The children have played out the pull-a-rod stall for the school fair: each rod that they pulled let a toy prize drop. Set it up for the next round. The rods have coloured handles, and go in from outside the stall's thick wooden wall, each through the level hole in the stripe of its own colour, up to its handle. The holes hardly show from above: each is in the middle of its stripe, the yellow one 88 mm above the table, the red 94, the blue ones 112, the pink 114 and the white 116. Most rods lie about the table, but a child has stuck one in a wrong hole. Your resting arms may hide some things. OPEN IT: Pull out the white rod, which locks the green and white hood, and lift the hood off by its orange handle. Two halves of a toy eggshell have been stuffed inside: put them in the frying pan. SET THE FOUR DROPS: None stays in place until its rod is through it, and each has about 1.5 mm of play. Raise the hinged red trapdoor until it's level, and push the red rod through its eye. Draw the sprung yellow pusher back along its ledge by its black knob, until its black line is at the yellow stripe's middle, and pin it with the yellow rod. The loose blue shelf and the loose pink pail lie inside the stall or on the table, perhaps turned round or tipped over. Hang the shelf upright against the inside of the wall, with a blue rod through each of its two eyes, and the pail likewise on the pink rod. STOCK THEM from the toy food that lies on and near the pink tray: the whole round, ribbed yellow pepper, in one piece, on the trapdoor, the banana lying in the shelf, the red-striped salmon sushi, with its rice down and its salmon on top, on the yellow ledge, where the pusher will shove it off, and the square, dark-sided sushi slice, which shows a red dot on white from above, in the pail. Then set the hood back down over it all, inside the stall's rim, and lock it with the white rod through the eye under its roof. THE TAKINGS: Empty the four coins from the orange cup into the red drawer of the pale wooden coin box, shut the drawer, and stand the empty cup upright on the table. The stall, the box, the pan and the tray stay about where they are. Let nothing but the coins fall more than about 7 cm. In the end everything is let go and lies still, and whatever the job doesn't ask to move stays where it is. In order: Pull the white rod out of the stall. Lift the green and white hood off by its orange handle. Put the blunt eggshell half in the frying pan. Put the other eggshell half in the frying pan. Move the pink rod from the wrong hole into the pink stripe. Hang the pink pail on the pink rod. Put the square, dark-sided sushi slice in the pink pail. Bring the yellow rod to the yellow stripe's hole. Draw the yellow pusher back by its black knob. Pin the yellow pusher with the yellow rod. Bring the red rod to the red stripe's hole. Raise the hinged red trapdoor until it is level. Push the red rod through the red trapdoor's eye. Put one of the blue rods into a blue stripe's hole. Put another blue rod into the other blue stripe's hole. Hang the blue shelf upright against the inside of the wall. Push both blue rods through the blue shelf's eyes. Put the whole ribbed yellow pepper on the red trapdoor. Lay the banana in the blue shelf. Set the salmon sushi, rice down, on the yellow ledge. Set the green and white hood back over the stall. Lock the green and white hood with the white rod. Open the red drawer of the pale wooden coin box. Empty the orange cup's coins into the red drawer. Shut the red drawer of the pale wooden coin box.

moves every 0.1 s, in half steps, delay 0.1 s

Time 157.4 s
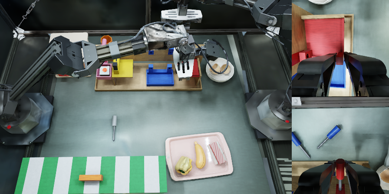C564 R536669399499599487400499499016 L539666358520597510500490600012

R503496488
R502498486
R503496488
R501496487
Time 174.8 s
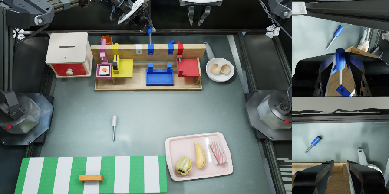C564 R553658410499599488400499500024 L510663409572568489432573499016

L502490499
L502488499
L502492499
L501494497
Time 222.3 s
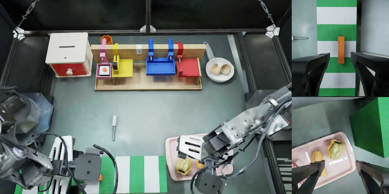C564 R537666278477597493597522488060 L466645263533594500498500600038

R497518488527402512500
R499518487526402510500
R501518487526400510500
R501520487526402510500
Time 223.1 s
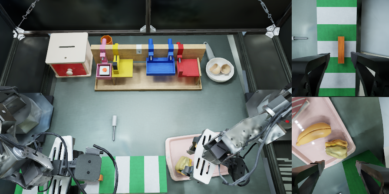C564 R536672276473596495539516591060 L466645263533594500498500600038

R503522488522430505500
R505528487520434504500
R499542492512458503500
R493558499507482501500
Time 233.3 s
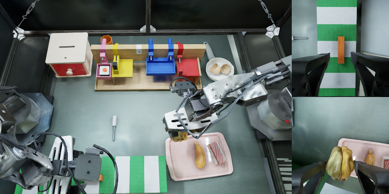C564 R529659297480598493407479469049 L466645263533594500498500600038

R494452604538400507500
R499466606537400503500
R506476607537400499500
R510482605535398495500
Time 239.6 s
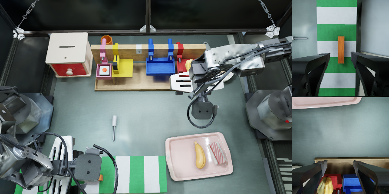C564 R538655330494599514600506505050 L466645263533594500498500600038

R508540396491496500500
R516542399490498498500
R519542401490498498500
R526540403492498497500
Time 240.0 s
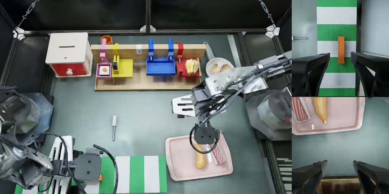C564 R539662313494599509600506505050 L466645263533594500498500600038

R530538401492498497500
R537540402491500495500
R543542406491500495500
R544544417493500494500
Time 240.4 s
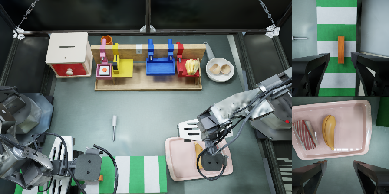C564 R545670294496600503600503504050 L466645263533594500498500600038

R543548426494500496500
R528556455
R514560478
R504554494
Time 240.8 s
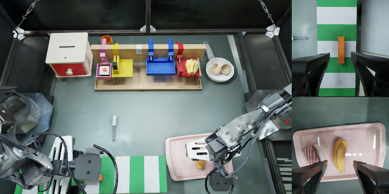C564 R552679283499600500600501503050 L466645263533594500498500600038

R501548497
R499528498
R500512500
hold
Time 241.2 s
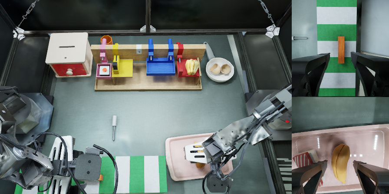C564 R552686283499600500600501503050 L466645263533594500498500600038

hold
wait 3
R501498497500498500494
R499500498500500500494
R499498498500500500489
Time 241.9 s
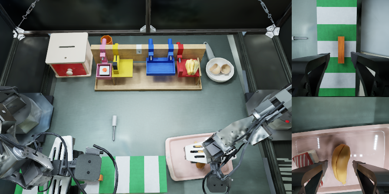C564 R552686283499600500600501503046 L466645263533594500498500600038

R499498498500500500489
R501500497500500500489
R499500498500500500489
R499498498500500500489
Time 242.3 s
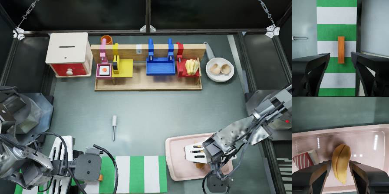C564 R552686283499600500600501503033 L466645263533594500498500600038

R499500498500500500489
R498500501500500500489
R498500501500500500494
R499498498500500500494
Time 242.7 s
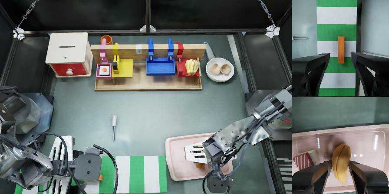C564 R552686283499600500600501503030 L466645263533594500498500600038

R491470495499500503494
R485440491496500506504
R457418517497518508500
R433410546497536508500
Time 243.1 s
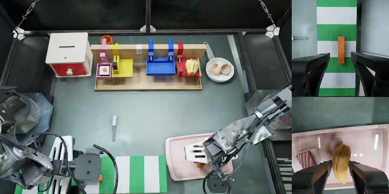C564 R551682283499600500600501502030 L466645263533594500498500600038

R409428580498558505500
R398448600500570504500
R401458612502572504500
R408462618502572504500
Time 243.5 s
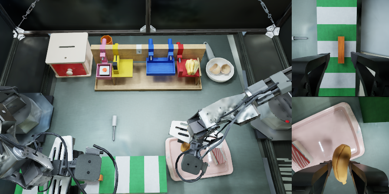C564 R537672295498600501595503468030 L466645263533594500498500600038

R417460623500570504500
R425460630500570504500
R436460636502570504500
R446460638502568504500
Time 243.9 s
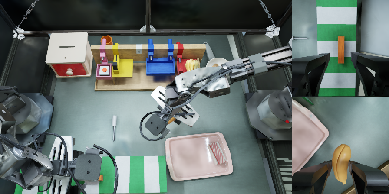C564 R524667316498600502572503431030 L466645263533594500498500600038

R456458642502566505500
R465458647502566505500
R478458650502566505500
R486460649502566505500
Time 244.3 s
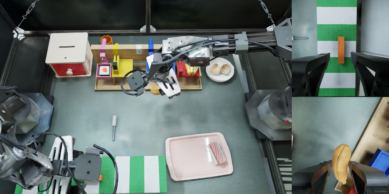C564 R518662336498600504542504409030 L466645263533594500498500600038

R494470632502556505500
R497482615502548505500
R502514578502528504500
R503540551501510502500
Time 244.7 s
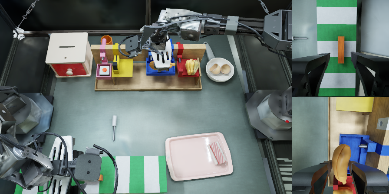C564 R517660361500600505505505400030 L466645263533594500498500600038

R502542534
R504532529
R500524515
R498520505
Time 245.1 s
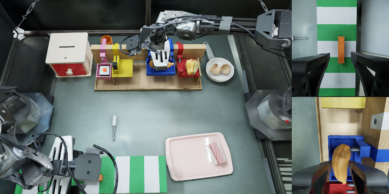C564 R517667365500600505503505400030 L466645263533594500498500600038

R498510501
hold
hold
hold
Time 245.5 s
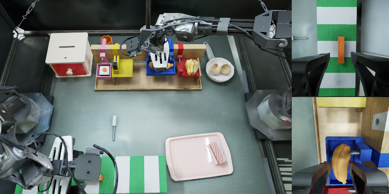C564 R516669366500600505502505400030 L466645263533594500498500600038

R501496502
R500494500
R499494498
R497492499
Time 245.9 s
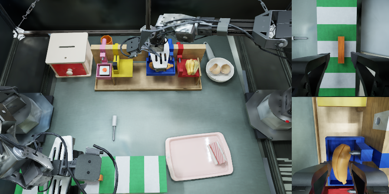C564 R517669366500600505502505400030 L466645263533594500498500600038

R500494500
R501494502
R498494501
R498494501
R499492503
R498494501
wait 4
R500500500500500500514
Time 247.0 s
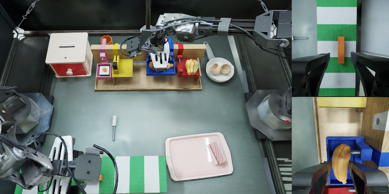C564 R517669366499600505502505400030 L466645263533594500498500600038

R498498501500500500508
hold
hold
hold
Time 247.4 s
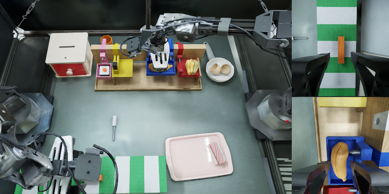C564 R517669366499600505502505400038 L466645263533594500498500600038

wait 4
R491470491502498504500
R487440480503498507500
R490420467501492506514
R496418456500488504514
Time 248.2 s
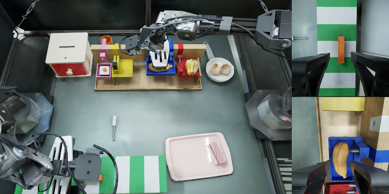C564 R516665365498600506502506400038 L466645263533594500498500600038

R506458421499468498508
R513496387497448493500
R524522358495434489500
R534532351495430489500
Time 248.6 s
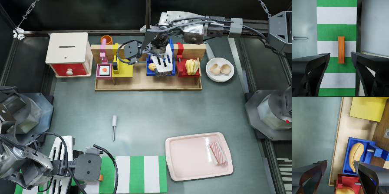C564 R516656350498600505524505403051 L466645263533594500498500600038

R546532352496428491500
R553534360496428491500
R565536366495426489500
R573536371495426489500
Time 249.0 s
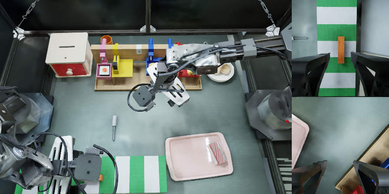C564 R522661324501600502565501424051 L466645263533594500498500600038

R569538404497442488500
R560538434497456488500
R541530473498478490500
R525518491499490494500
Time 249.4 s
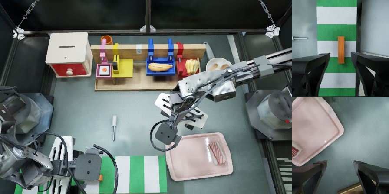C564 R532666308505600501587496450051 L466645263533594500498500600038

R515512500
R513510499
R512510501
R513510499
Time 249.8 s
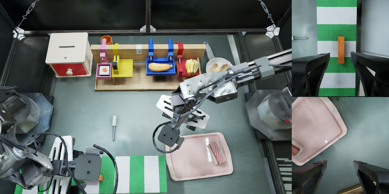C564 R533666308506600501587495452051 L466645263533594500498500600038

R509508500
R506506499
R504504498
hold
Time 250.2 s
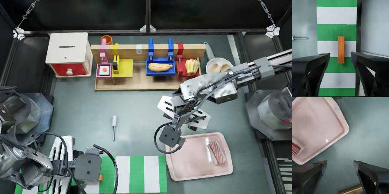C564 R534667308507600502588494452051 L466645263533594500498500600038

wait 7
R520508476499484498500
R543514450498464496500
R563516430496452495500
R570516427496446495500
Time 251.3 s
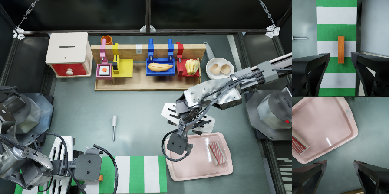C564 R539669303509600502593492465051 L466645263533594500498500600038

R576518435497446493500
R580520438497446493500
R582522443497444493500
R585522451497444493500
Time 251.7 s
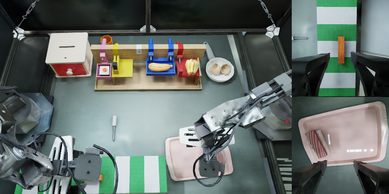C564 R552673291513599503599487499051 L466645263533594500498500600038

R581530461498450495500
R574538469498456495500
R549552487500474496500
R528564498502490495500
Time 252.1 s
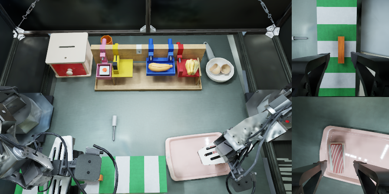C564 R565678284514599505594485529051 L466645263533594500498500600038

R511560504
R509552505501500497500
R506532504
R506518504
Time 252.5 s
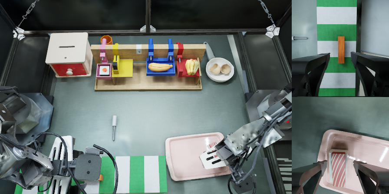C564 R567686283513599504594486532051 L466645263533594500498500600038

R507512506
R507512506
R507512506
R509512505504502494500
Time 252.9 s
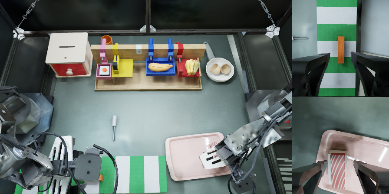C564 R567686283513599504594486533051 L466645263533594500498500600038

R504508505
R503504503
hold
hold
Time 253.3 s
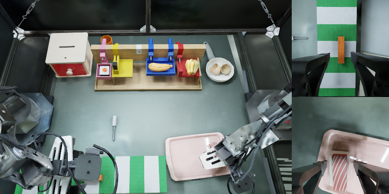C564 R568688284515599505593484532051 L466645263533594500498500600038

hold
R499500503500500500494
R498500501498500501494
R498500501498500501489
R498500501501500502489
R498498501501500502489
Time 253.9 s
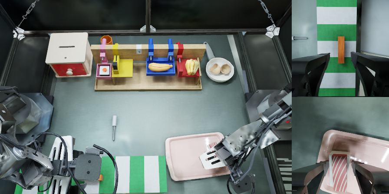C564 R568688284515599505593484532041 L466645263533594500498500600038

R500500500500500500489
R500500500500500500494
R500498500500500500494
R494470496497500503494
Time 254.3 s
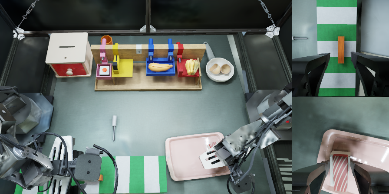C564 R568688284515599505593484532038 L466645263533594500498500600038

R488442492496500506504
R453426497499530507500
R419424506501558508500
R382436516502586510500
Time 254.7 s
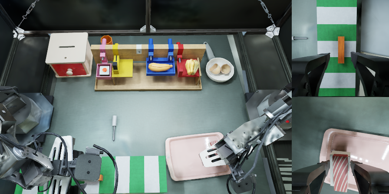C564 R565680284514599504596485522038 L466645263533594500498500600038

R364448524500600511500
R357460533500606511500
R359460542500608511500
R361460551500606511500
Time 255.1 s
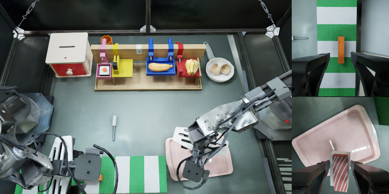C564 R543672289510599499591490460038 L466645263533594500498500600038

R363460561500606509500
R369462574498606510500
R373460583498606510500
R382460594496604511500
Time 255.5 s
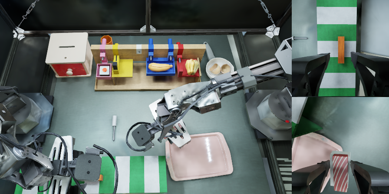C564 R521668300504600496545494411038 L466645263533594500498500600038

R387460601496604511500
R397460612496604511500
R404460618496602511500
R415460624494600511500
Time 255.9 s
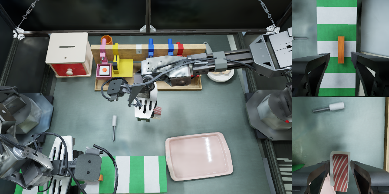C564 R503664318498600494480494402038 L466645263533594500498500600038

R422460629495600513500
R434458637495598513500
R442458640493598514500
R455460639493594514500
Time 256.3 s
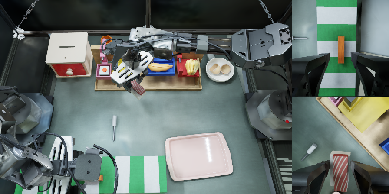C564 R492661338491599495431490429038 L466645263533594500498500600038

R465460636493590514500
R474462613497572512500
R483464593499556512500
R489492564500540509500
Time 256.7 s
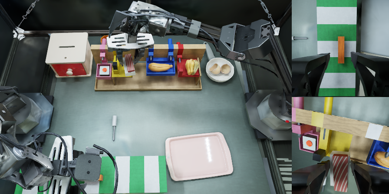C564 R487659363485599497403484482038 L466645263533594500498500600038

R494518546499530507500
R491532519501514506500
R489544496502502504500
R489524490
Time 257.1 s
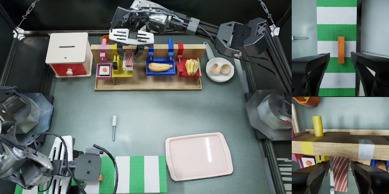C564 R486664370483598499402482498038 L466645263533594500498500600038

R491502489
R492492493
R494484496
R494484496
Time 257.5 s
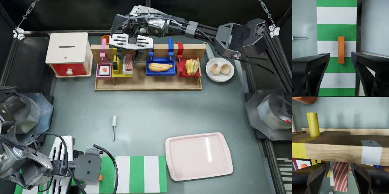C564 R486668369483598498402483498038 L466645263533594500498500600038

R494484496
R495484498
R496486495
R497484497
R496484502
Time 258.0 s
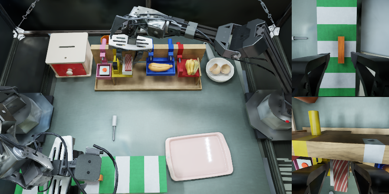C564 R485668369482598499402482497038 L466645263533594500498500600038

R499484503
R499488503
R499490503
R498494501
R499494503
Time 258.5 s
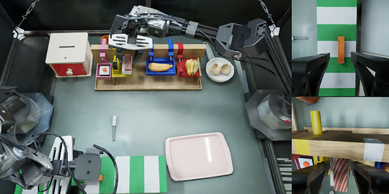C564 R485667369482598499402482497038 L466645263533594500498500600038

R499494503
R499494503
R499496503
R498496501
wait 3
